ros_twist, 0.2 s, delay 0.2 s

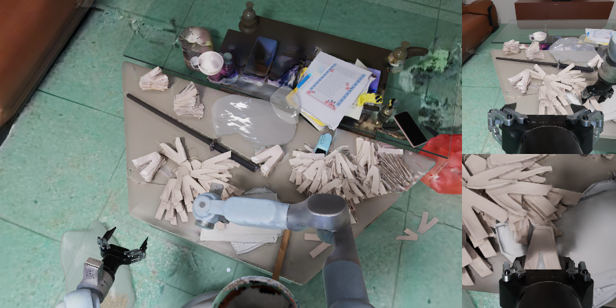R 415 94 24, 16 -4 -99, -21 -98 1, 65. L 300 342 253, 79 -19 -59, -25 -97 -3, 103. Camera 44 35 1409, 42 1 -91, 3 -100 0

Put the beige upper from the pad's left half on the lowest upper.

right_twist: {linear: {x: 0.000, y: -0.002, z: -0.009}, angular: {x: 0.00, y: 0.00, z: 0.00}}
right_gripper: {position: 0.048}
left_twist: {linear: {x: 0.000, y: 0.000, z: 0.000}, angular: {x: 0.00, y: 0.00, z: 0.00}}
left_gripper: {position: 0.103}
